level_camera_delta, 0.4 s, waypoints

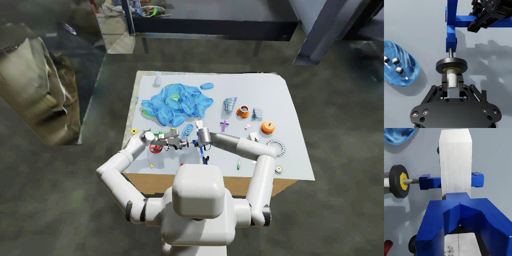R 62 1191 581, -4 96 27, 98 0 18, 14. L -49 1213 603, 84 52 15, 18 -1 -98, 16. Camera 1243, 1 86 51, 100 -1 0

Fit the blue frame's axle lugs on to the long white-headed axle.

R500500500501500499486 L513499502500500501484
